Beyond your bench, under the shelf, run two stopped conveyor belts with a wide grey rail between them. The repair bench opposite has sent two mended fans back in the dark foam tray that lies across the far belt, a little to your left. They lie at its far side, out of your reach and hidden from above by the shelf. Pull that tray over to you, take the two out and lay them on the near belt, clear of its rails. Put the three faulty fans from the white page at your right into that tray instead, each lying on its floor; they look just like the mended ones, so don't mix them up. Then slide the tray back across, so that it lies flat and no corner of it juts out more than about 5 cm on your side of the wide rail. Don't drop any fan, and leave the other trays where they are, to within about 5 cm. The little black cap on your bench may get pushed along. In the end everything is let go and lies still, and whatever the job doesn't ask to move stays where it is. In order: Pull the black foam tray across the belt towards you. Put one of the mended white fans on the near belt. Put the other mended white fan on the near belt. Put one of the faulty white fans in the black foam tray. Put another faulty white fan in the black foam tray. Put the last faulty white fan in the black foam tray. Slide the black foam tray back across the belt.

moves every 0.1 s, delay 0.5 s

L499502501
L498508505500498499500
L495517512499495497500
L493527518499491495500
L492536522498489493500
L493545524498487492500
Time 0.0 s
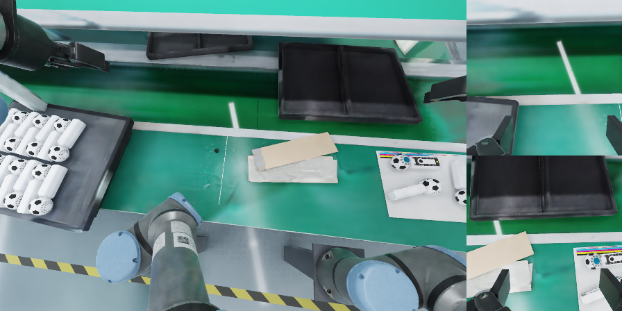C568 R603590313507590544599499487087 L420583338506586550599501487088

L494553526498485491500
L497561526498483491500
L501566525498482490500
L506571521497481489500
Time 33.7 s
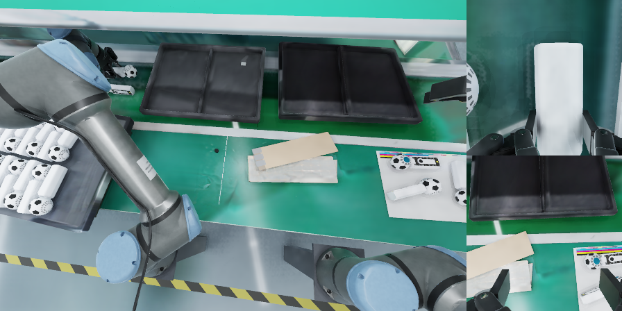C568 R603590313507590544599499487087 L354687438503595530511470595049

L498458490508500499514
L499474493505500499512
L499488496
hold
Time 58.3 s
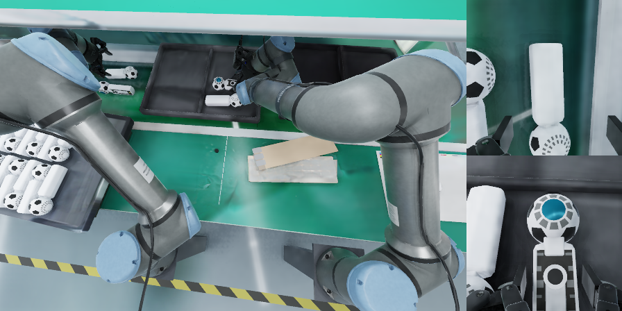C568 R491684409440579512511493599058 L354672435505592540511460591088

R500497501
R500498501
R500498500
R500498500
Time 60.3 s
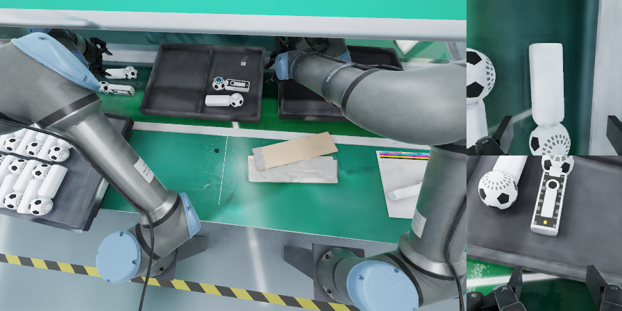C568 R541672406443582508495487599065 L354672435505592540511460591088

R625504409493502491500
R606501395492501493500
R596502374490500494500
R585502386491501495500
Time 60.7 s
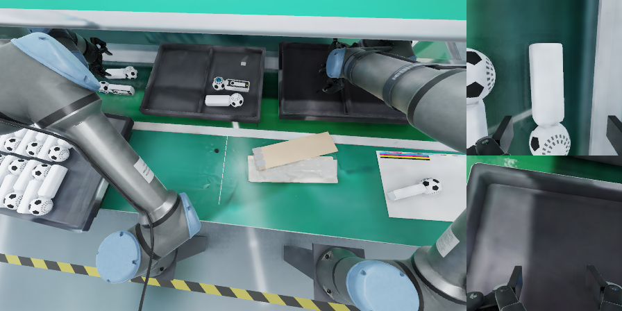C568 R582673391455589507497491600065 L354672435505592540511460591088

R561500389491499497500
R546501385490499499500
R541500396492499500500
R523499416494499501500
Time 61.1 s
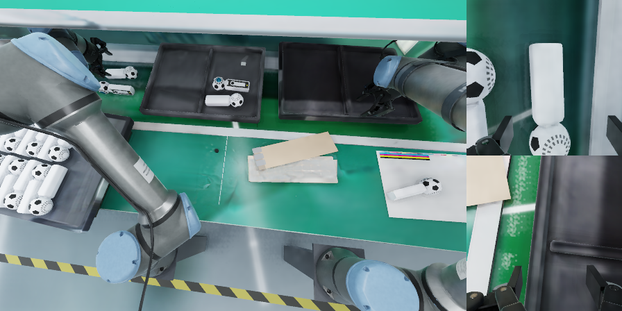C568 R629674348465594498499502600065 L354672435505592540511460591088

R514499431495499502500
R513500429494499501500
R505500469
R501501492
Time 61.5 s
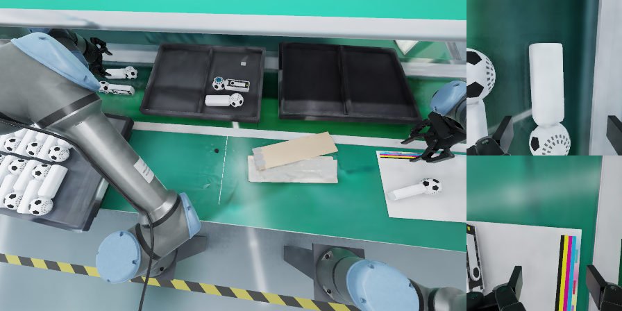C568 R649674307467594486499514599065 L354672435505592540511460591088

hold
hold
hold
hold
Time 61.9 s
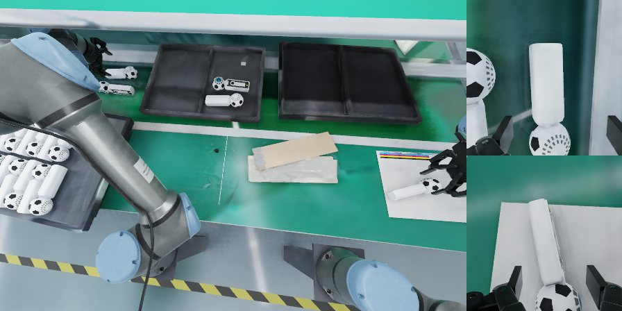C568 R652674287466592481497519598065 L354672435505592540511460591088

R498506499503497503500
R495511498505495505500
R494515497507493506495
R494515497507493505495
R494516498507492506494
R494516498507492506500
R494516499507493506500
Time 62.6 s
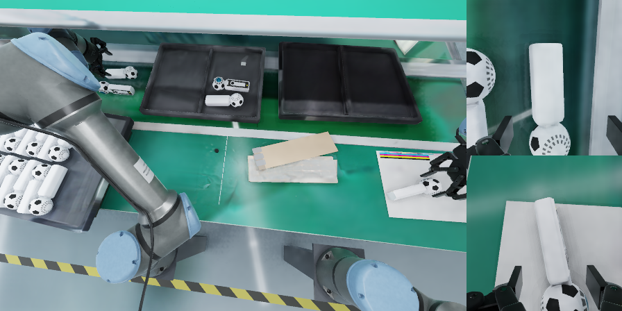C568 R652675286464592483494516599065 L354672435505592540511460591088

R494515499507493506500
R494514499504496504500
R495512499502498502500
R497508499
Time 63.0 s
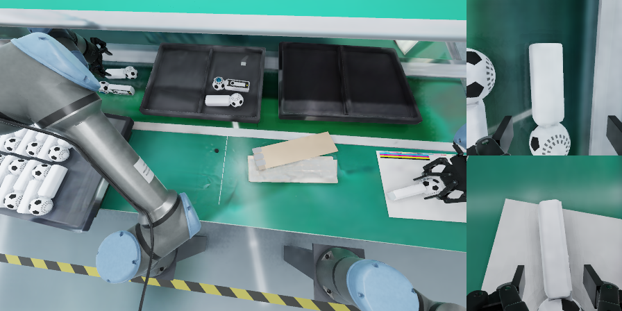C568 R649681286459590487483507598059 L354672435505592540511460591088

R498504501
R499501501500500500460
R499501501500500500460
R500500500500500500460
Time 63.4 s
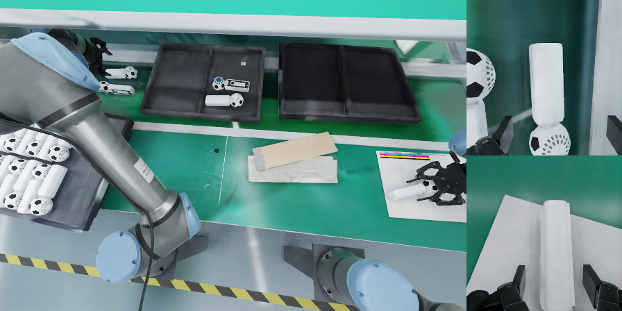C568 R648686285455589490478500597059 L354672435505592540511460591088

R500500500500500500460
R500500500500500500470
R500500500500500500470
R500500500500500500470
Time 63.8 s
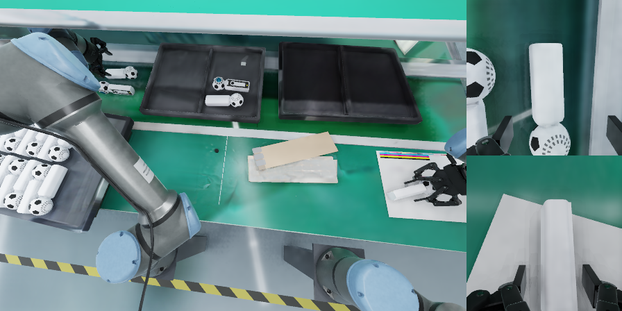C568 R647687285455589490478500597043 L354672435505592540511460591088

hold
hold
hold
hold
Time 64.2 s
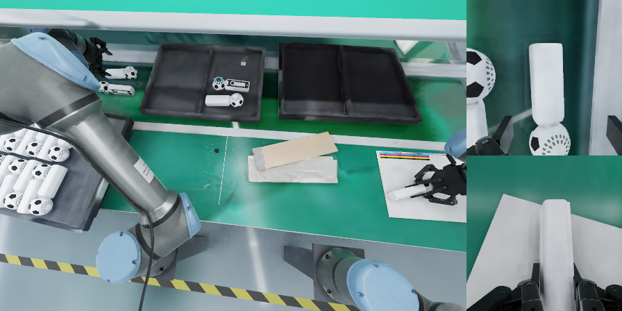C568 R647687285455589490477500597030 L354672435505592540511460591088

R497492504505506501490
R495485507510512501490
R494478509514517501490
R494477509514518501490
R494477509514518501490
R494477510515518501490
R494477510515517501490
R494477509515517501490
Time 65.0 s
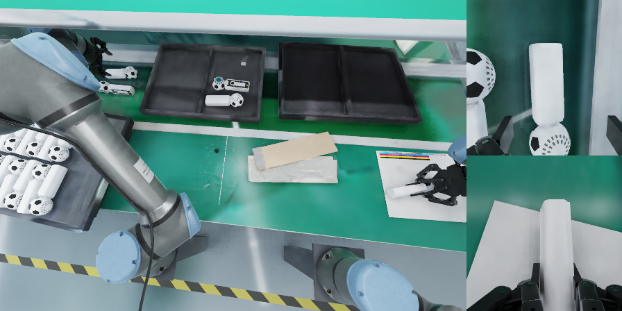C568 R646683287454589504489490599030 L354672435505592540511460591088

R496485505509511501490
R499493502504505500490
hold
hold
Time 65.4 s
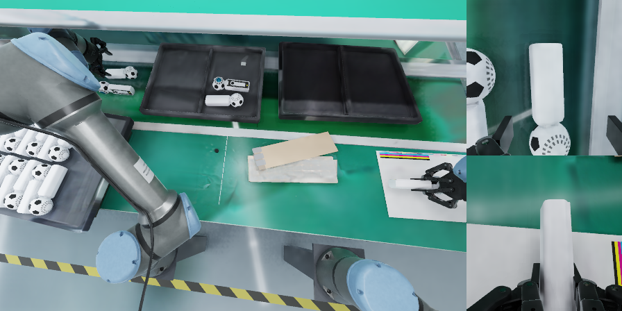C568 R644675290457585530511472595030 L354672435505592540511460591088

hold
R501499506
R503497522499499499490
R504496546498498499490
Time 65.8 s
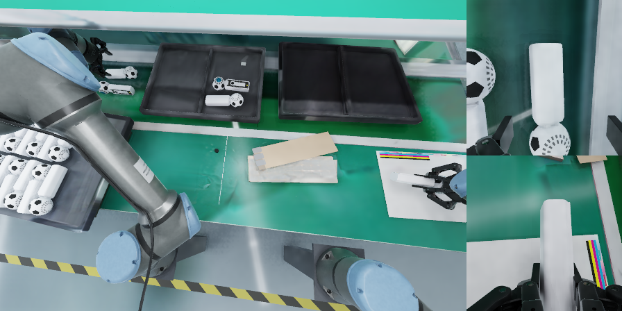C568 R643671292460582540520465591030 L354672435505592540511460591088

R502495573497497498490
R494495598497497498490
R481494620497497497490
R461495638498497497490
R436496650499497498490
R450499598
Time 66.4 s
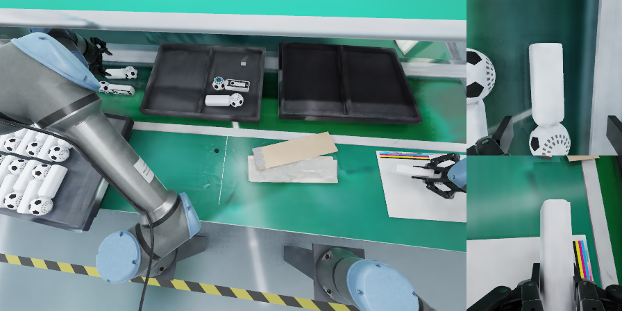C568 R644670305460583538518466592030 L354672435505592540511460591088

R432500599500498500490
R406501607
R412500598
R397503585501499501490
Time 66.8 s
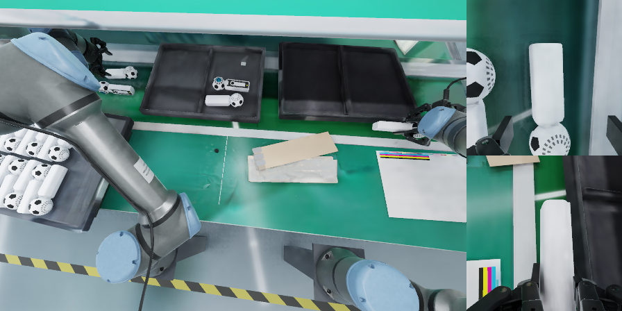C568 R632668353462586534513468594030 L354672435505592540511460591088

R374504582503498503490
R384503574503498503490
R380506556502499504490
R365506547501499504490
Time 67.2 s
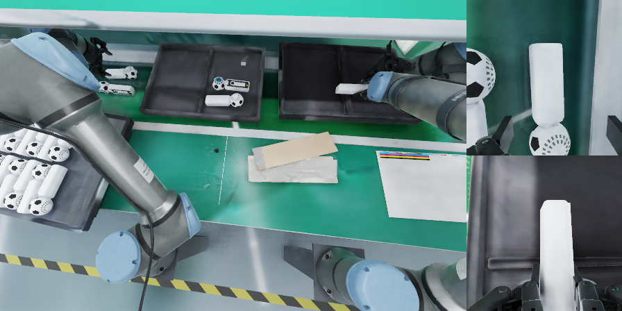C568 R602667391461586534511468594030 L354672435505592540511460591088

R376504541501498504490
R386506524501498504490
R387505515501499505490
R397504513501499504490
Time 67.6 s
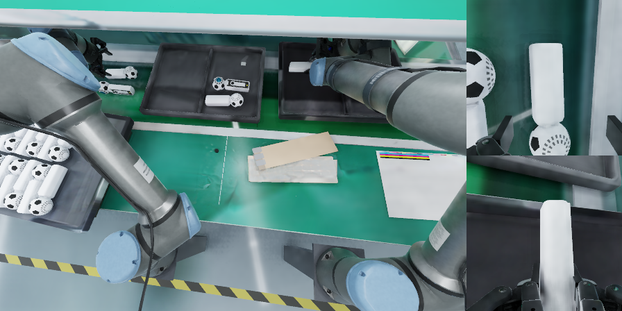C568 R568668414458583536511466593030 L354672435505592540511460591088

R418505504500500504490
R434504500500499503490
R431504499500499504490
R470503499
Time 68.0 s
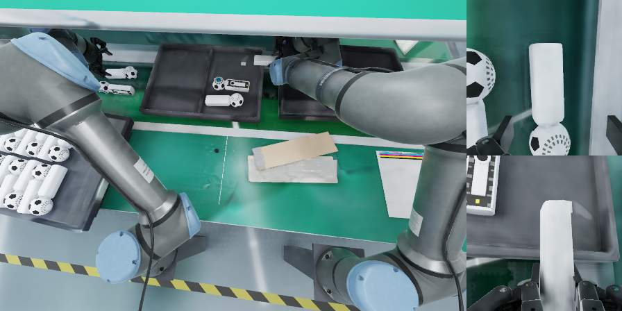C568 R518670427452580536511464593030 L354672435505592540511460591088

R493502500
hold
hold
hold
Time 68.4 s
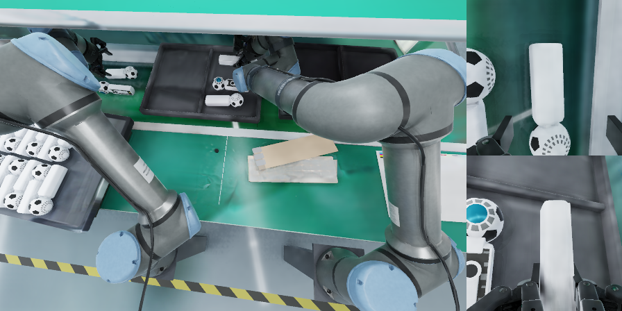C568 R490671428448577536512465593030 L354672435505592540511460591088

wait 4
R501506500496501498490
R501512501491501497490
R501516502488501496490
R500516502487501497490
R501516501488501497490
R501516501487501497490
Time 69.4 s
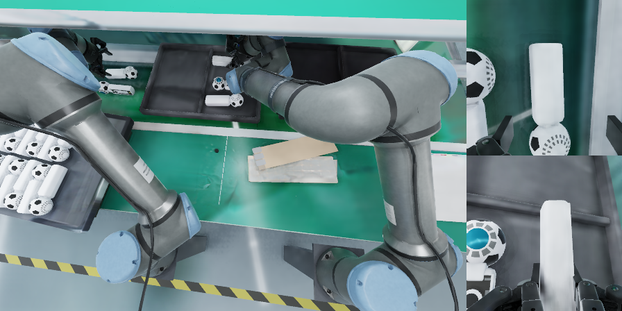C568 R489671428448578535512466593030 L354672435505592540511460591088

R501516501488501496490
R500515502488501496490
R500514501493501498490
R500512502497501499490
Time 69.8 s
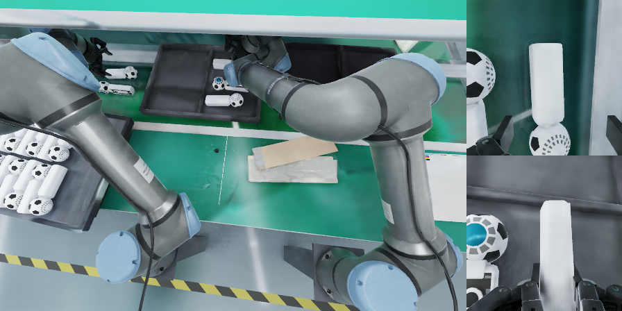C568 R489677429452585523512480597030 L354672435505592540511460591088

R501508500
R501504501
R500500500500500500516
R499499500500500500516
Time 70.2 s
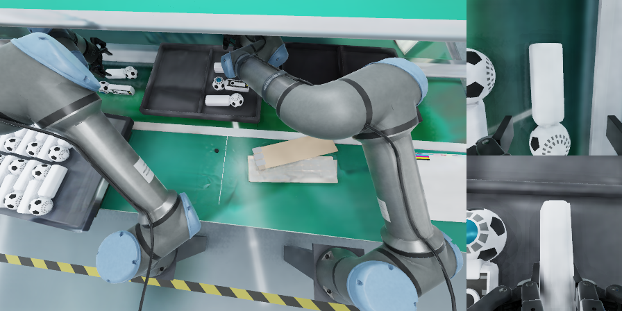C568 R489683430456589512513493599030 L354672435505592540511460591088

R500499500500500500516
R500498500500500500510
R506485498504499504510
R512471495507498509510
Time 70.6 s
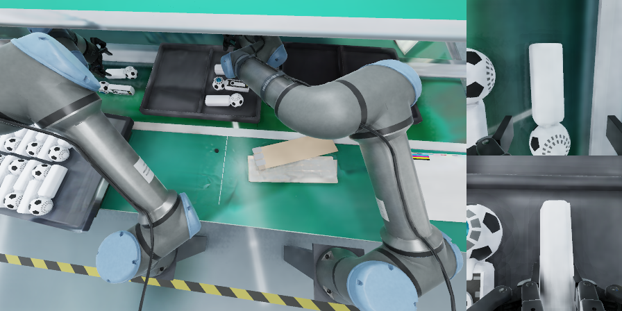C568 R490685430456589512513493599030 L354672435505592540511460591088

R518459494510498512519
R518457495510499512510
R512472497507499507509
R505486498503499503500
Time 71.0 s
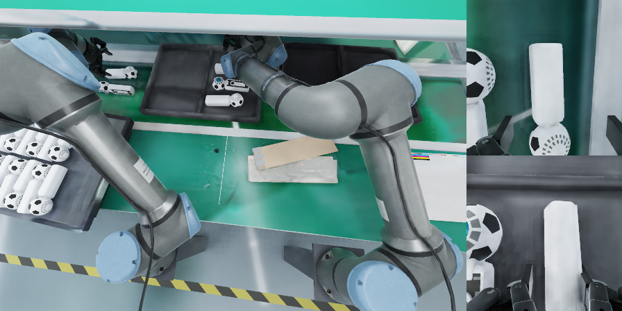C568 R490684430456589512513493599046 L354672435505592540511460591088

R500497500
R500498500
R499498500
R500498500
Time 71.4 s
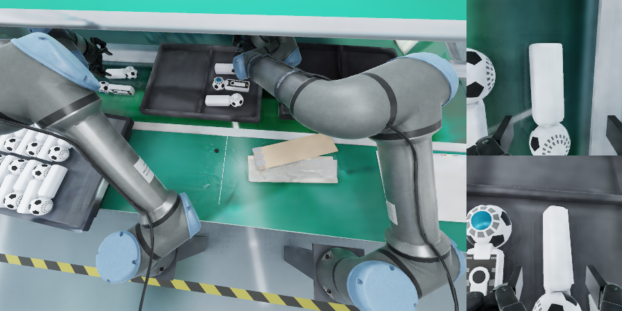C568 R496671428444580521513483598065 L354672435505592540511460591088

R500498500
hold
hold
hold
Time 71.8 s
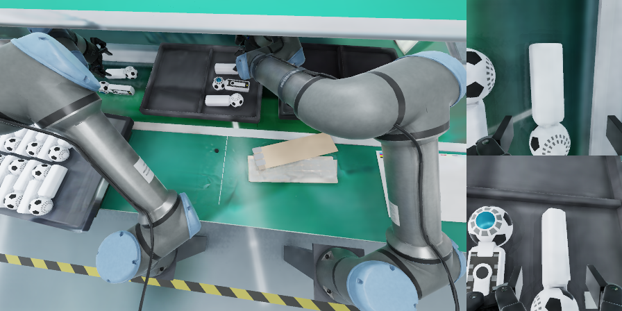C568 R496671428444580521512483598065 L354672435505592540511460591088

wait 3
R497500496
R489501484500501498500
R479501466500501496500
R471501447501501494500
R469501433501501493500
R471502422502501492500
R477502416502502492500
R485502415503502493500
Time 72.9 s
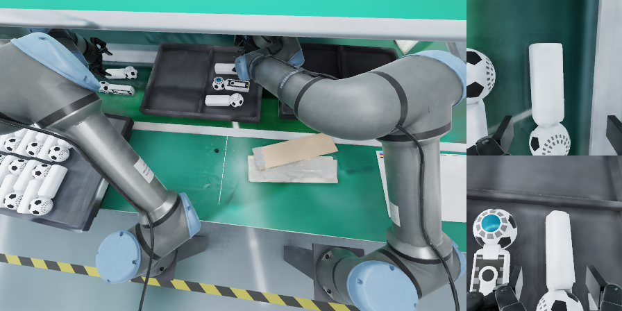C568 R493671423446581521513483598065 L354672435505592540511460591088

R492502420503502494500
R498502431504501495500
R502501446503501496500
R503501466502501498500
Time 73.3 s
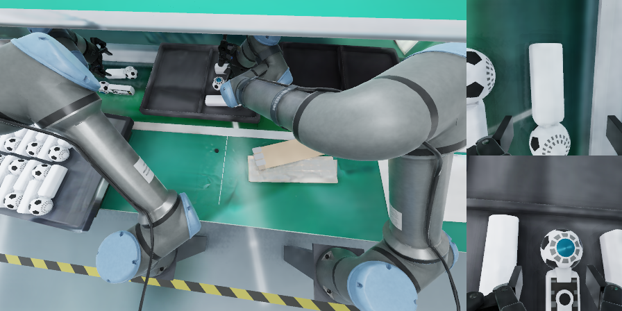C568 R483671396454586523512480597065 L354672435505592540511460591088

R502500485
R500501497
hold
hold
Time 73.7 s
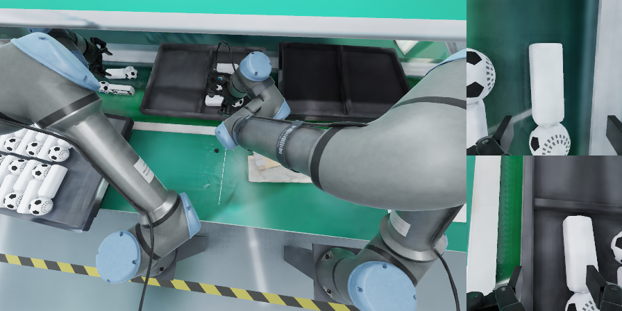C568 R481672370460587528512475596065 L354672435505592540511460591088

hold
R498506502500500499495
R495511503499500498495
R494515504498500497491
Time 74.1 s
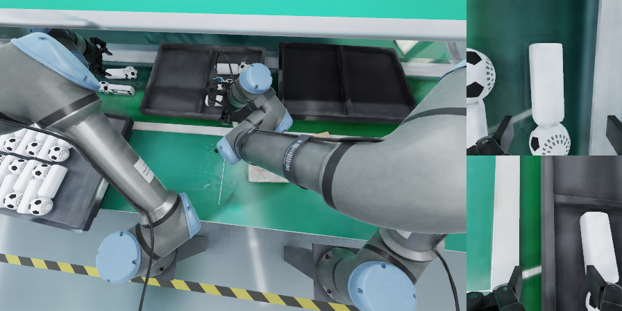C568 R481672366461588528513475596065 L354672435505592540511460591088

R494515504497501497495
R494516504497501498491
R494516504497501498495
R494516504497500498490
R494515504497500497495
R496511502498500498495
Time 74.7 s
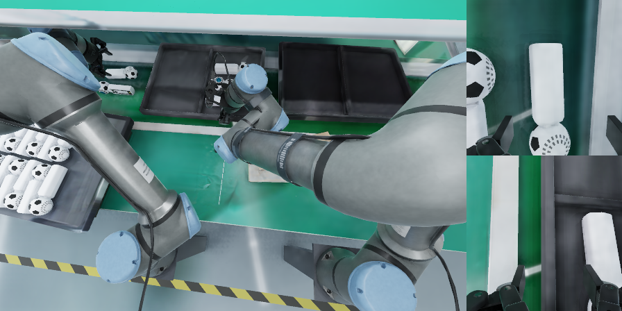C568 R480676368463589527512476596056 L354672435505592540511460591088

R496510501
R497510501498501499500
R497512502
R498511502498501498500
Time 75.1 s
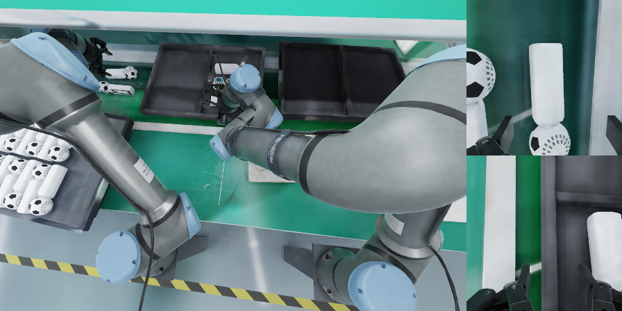C568 R478681370466591524513479597046 L354672435505592540511460591088

R498510501
R498509501499500498500
R498509500
R498508501
